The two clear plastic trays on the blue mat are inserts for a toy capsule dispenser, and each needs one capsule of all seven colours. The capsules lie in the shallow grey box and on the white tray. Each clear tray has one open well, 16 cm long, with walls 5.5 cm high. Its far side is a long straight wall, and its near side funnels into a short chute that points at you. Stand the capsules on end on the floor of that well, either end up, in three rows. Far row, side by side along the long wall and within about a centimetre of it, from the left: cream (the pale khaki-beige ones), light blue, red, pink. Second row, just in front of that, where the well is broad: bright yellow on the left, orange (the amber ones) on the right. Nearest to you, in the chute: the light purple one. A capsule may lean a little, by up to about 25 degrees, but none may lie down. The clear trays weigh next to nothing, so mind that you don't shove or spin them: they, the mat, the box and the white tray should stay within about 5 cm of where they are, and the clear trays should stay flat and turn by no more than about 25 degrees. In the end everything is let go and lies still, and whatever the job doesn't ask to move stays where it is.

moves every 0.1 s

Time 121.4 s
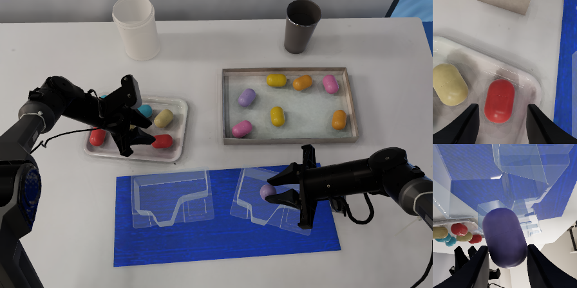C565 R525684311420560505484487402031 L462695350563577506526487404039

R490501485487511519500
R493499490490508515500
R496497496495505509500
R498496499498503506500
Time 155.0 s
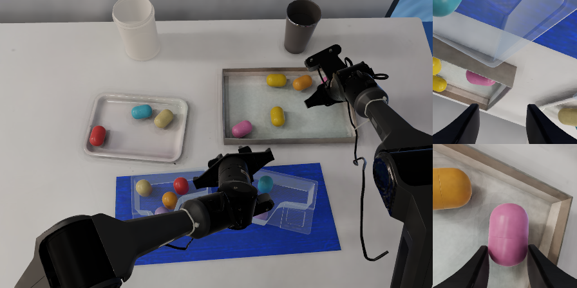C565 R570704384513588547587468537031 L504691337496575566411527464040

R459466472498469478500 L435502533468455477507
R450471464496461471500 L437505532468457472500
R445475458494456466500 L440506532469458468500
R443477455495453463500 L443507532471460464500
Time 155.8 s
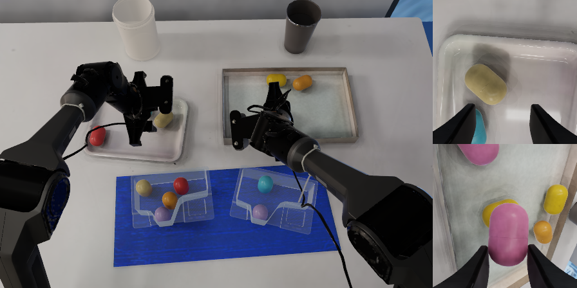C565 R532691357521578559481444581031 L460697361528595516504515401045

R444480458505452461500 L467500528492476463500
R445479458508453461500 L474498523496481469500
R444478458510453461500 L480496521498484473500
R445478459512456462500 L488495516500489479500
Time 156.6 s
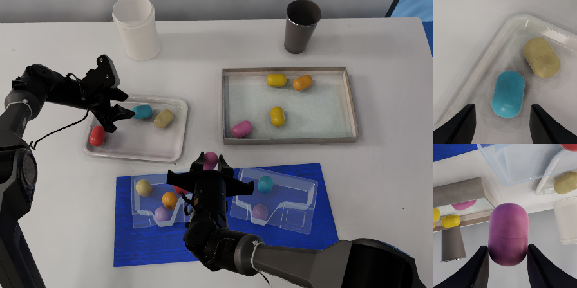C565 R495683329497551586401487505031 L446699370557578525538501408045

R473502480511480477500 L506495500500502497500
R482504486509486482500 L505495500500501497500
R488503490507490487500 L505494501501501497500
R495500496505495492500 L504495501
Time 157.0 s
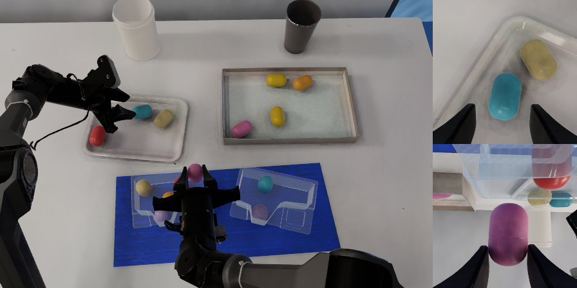C565 R488685324490545589401504487031 L447699370559577524538500407045

R500498499504498495500 L503496501
R502498501503500497500 L501497501
R503497501502501497500
R503498502502501497500
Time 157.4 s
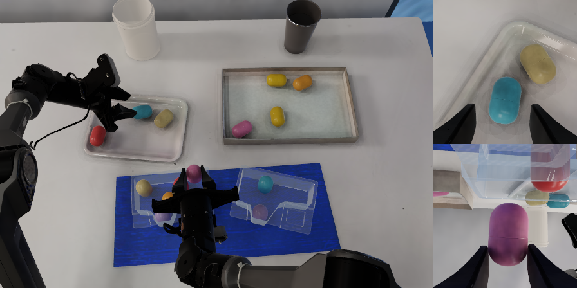C565 R488685324490544589401506486031 L448698370560576524537500407045

R503497502502501498500
R503498501
R501498501
hold
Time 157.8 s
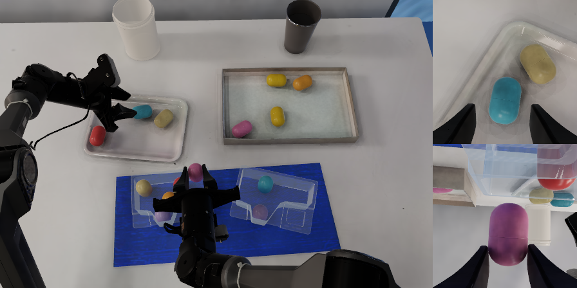C565 R488684325491543590401507487031 L448698370560576524537500407045

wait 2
R500502500
R500505500498500500500
R500511500
R499517500
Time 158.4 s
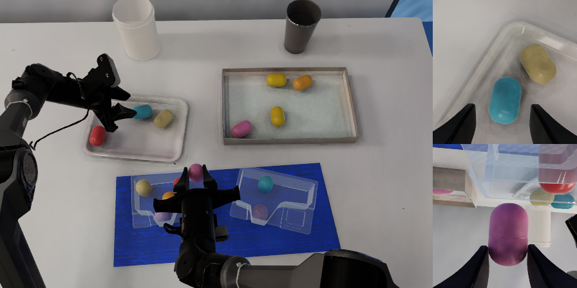C565 R488686325492543590401508487031 L448698370560576524537500407045

R499522500
R499524499
R498522498 L501506500
R498520498 L503512499
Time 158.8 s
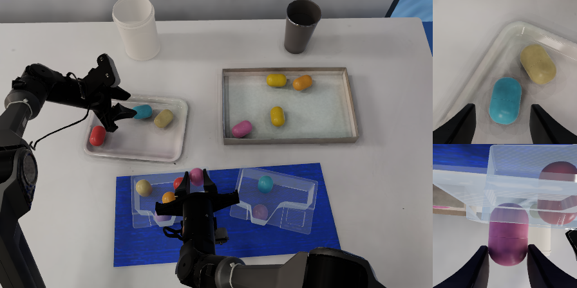C565 R488692325492543590401509487031 L448698370560576524537500407045

R498514498 L503519499
R499510498 L501526499
R499507498 L500527500
R500505499 L500525501
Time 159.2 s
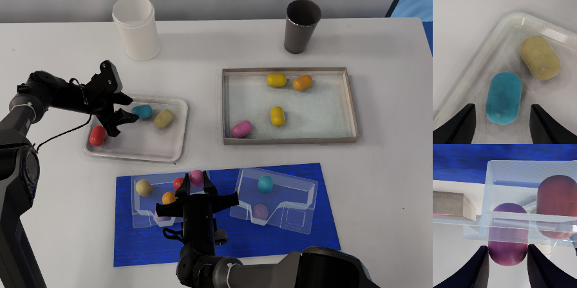C565 R488695325492543590401509487031 L448704370561576524537500407045

R500504499 L500519501
R500504499 L500515500
R500504498499499500514 L500511500
R500503498499499500509 L501508500
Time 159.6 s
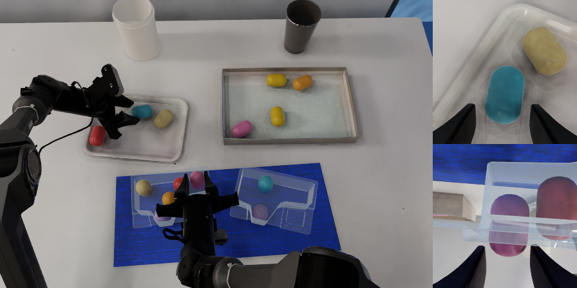C565 R488695325492543590401509487038 L448707370561576524537500407045

R500503499 L501507500
L500507499
R500495500499501502500 L501506499
R501489501500501504500 L500506499
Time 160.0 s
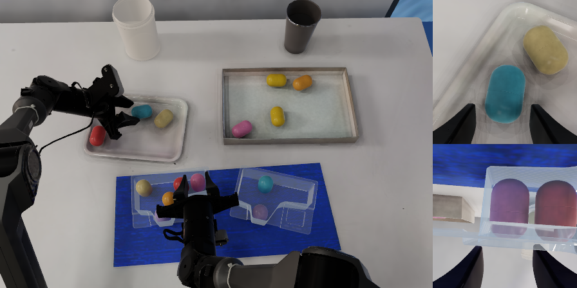C565 R488695325491544589401508486040 L448707370560576525537500407045

R506484505498506511500 L501505500499499501495
R510479507496511517500 L501504500499500501495
R517480513492519525500 L501502499499500500492
R523484517490525530500 L500501499499500500492
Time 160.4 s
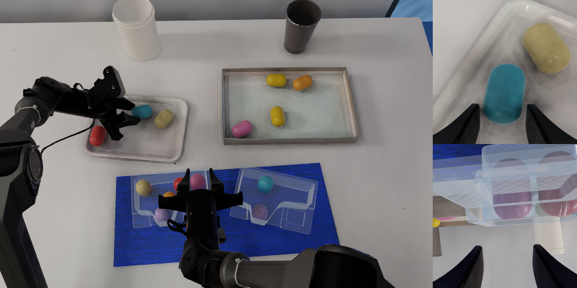C565 R491691326494547588400491498040 L448708370560576524537500407037

R527487522488531538500 L500495499501500501492
R529487524487535543500 L500490499501501502492
R530491526487539547506 L501480495503503505492
R530495526487542547506 L503470491504505508492
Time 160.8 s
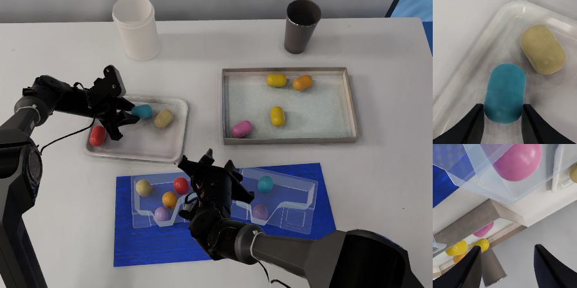C565 R500690333503558582416458533042 L448707370559577524537501407031

R530498526488543547500 L507461480504510517495
R529500526489544547500 L510457471504513525495
R529500526491545546500 L513464459503518536506
R528500526492546546500 L514471451503522545500
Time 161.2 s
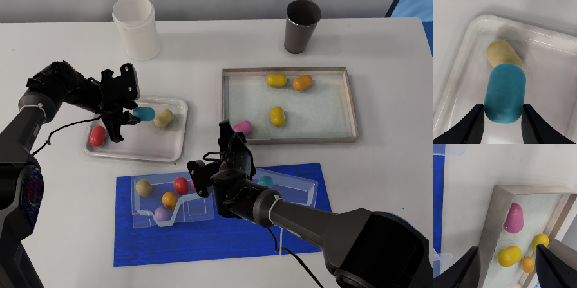C565 R513693342510573568477435573045 L453693360537591520517514402031

R527499526493546545500 L514477447506523549500
R526499526495547545500 L512479446510524551500
R525498527496548544500 L510479448515526549500
R524497528497548544500 L508478451520528547500
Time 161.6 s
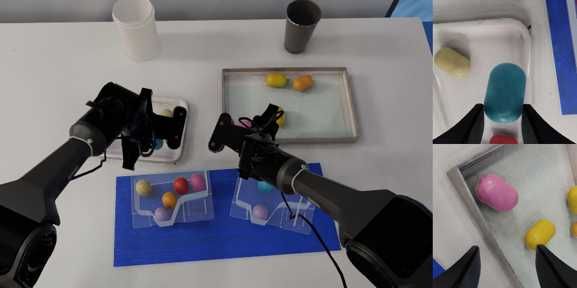C565 R522695349510581557538443573045 L460687344496597523481522404031

R523497528498547541500 L507478458523529541500
R522499527499545539500 L507479463525530536500
R519501525499541535500 L506487471523529530500
R517503523499537531500 L505494476520527526500
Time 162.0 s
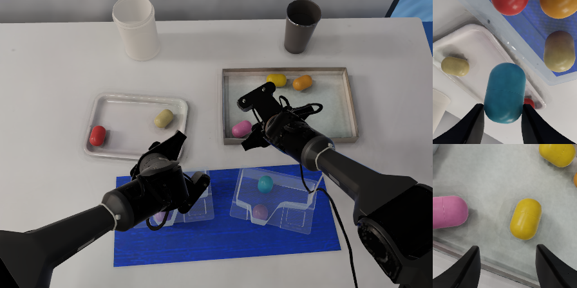C565 R532697357504586550590475537045 L465683327471579554434525429031

R514503521500530525500 L504500483515523521500
R511501519500525521500 L504502487512520517500
R507499516501519516500 L502500492509515513500
R504497513502514513500 L501498496508511509500
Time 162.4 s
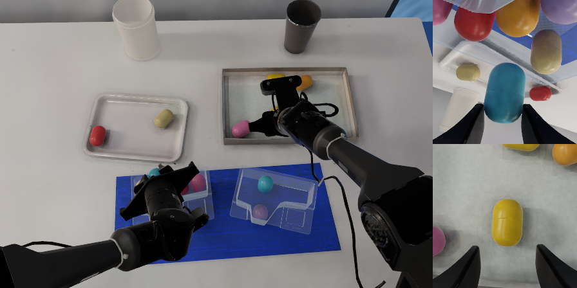C565 R537699361500588548599494511045 L467686322472567569416518449031

R501495510502508509500 L499496500506505505500
R499495508502505506500 L498495502504502503500
R498495507502503504500 L498494503503500502500
R498494507502501503500 L497495502502500502500
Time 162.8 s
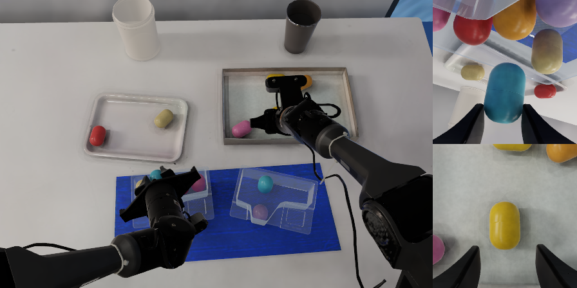C565 R537700362499588548600498506045 L468686321474565571414517452031

R498494507502501502500 L497495502502500502500
R498494507502501502500 L497495502502500502500
R498495506502501502500 L497495502
R500497503 L498497502
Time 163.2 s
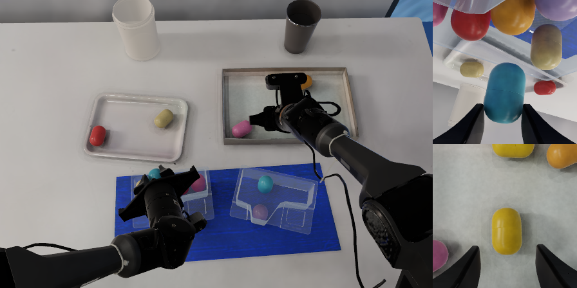C565 R537699363498587549600499505045 L467685322472564572414517452031

R500498502 L499498501
hold
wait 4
L500504500500500501500
L501508499500500502500
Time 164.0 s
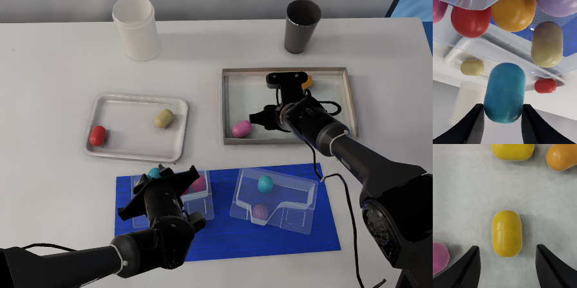C565 R537698364498587549600500505045 L467685322472563572414516452031

R500506500 L501516499
R500512500 L501523499
R500519501 L501528499
R501524500 L503531500
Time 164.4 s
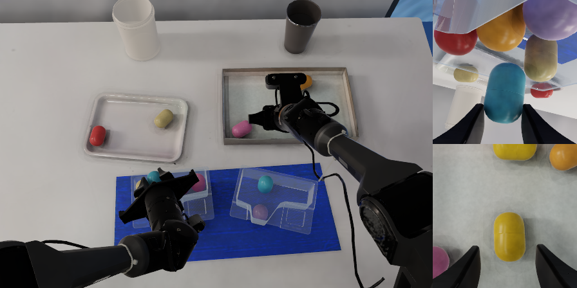C565 R536701364497587550600501504045 L466690322470562572414514452031

R501525498 L505530500
R501523497 L505526499
R501518497 L504520499
R500513496 L504515499
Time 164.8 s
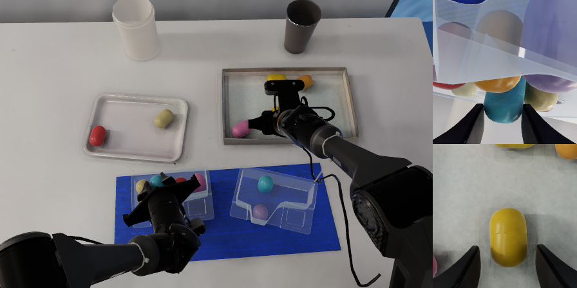C565 R536707365497587550600501504045 L466696322470562573413515452031

R500509496 L504510499
R500506496 L503508498
R500505496 L503507498
R500505496 L503507498
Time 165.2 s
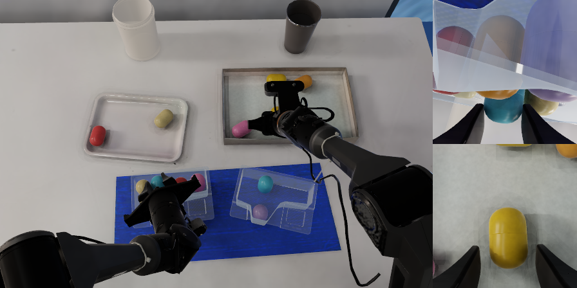C565 R536707365497586550600501503045 L466697322470562573414515452031

R500505496 L503507498499500500514
R500504496 L502505498499500500508
R499503497500499499495 L502502499
R499501498500499500495
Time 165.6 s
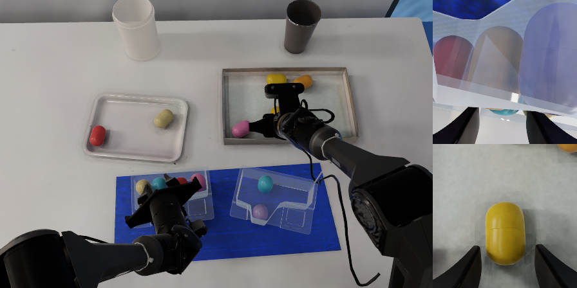C565 R537709364498587550600500504042 L467699322470563572413514452039

R499500500500499500492 L500495501501499497500
R499500500500499500492 L499490501502499495500
R499494499501499500492 L496481503504495488500
R498489499502498500492 L492474506505491483500
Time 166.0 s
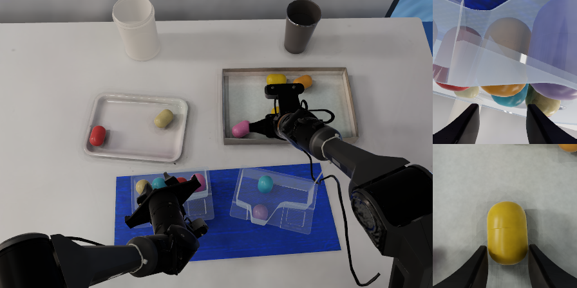C565 R537709364498587550600500505032 L467697322473563573415519452039

R492480494504491496492 L485473510506483476500
R485472491505483492492 L480476513507477471500
R476467485507473485495 L474483516507468464500
R472468481507466479495 L470488518506463460500
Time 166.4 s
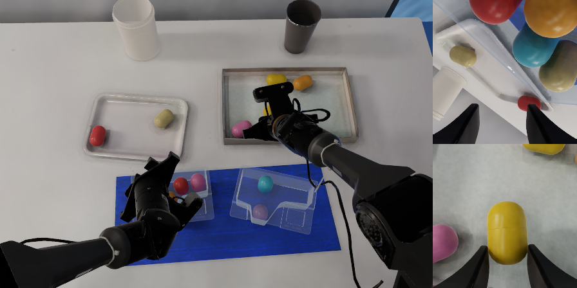C565 R531702360495584553597490524031 L460689327475565572443550435039

R467472475508459472506 L467494520507459458507
R464474472508454468500 L468496522508456457507
R461477470509451465500 L468501524508454458500
R460478470510449463500 L468505526508453458500
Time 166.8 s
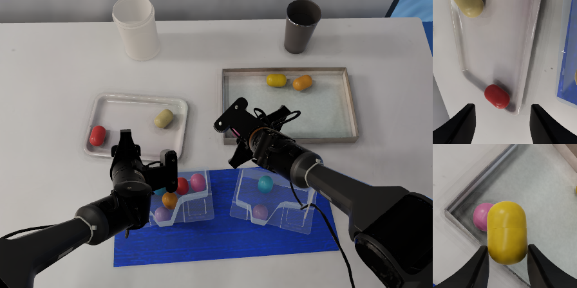C565 R519696352494582557570463561031 L450689333472571565497567426045

R459478469512449462500 L468508526509452459500
R459478469514449462500 L468512526509452460500
R459478470515451462500 L469512526510453462500
R459477471517451461500 L470511525511455464500
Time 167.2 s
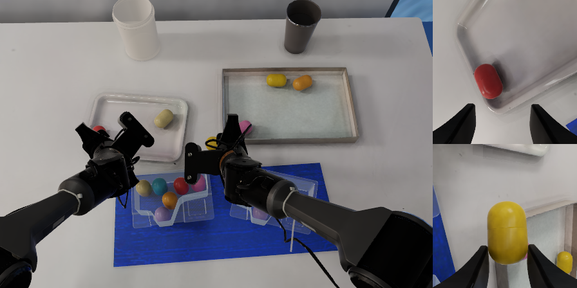C565 R502690340489576564495436576031 L437694341471578556566559453045

R459477471519453461500 L474509523511460468500
R457475472520454462500 L477507521510464472500
R455477473522455462500 L482505519509471476500
R454482473523456461500 L484504517508475480500
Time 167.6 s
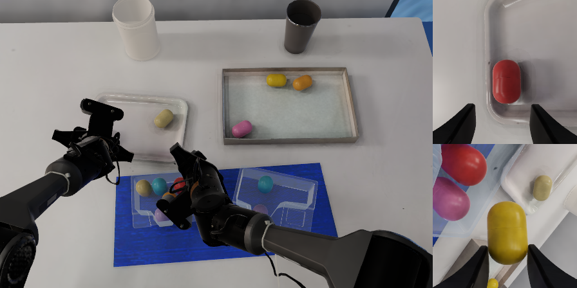C565 R487685329482568571433439541031 L429697347472580552591539489045

R456488474524459460500 L488502513506481485500
R457491474524462461500 L492500510505486488500
R463492478523468465500 L496499507504492493500
R466493481522472469500 L498498506503495495500
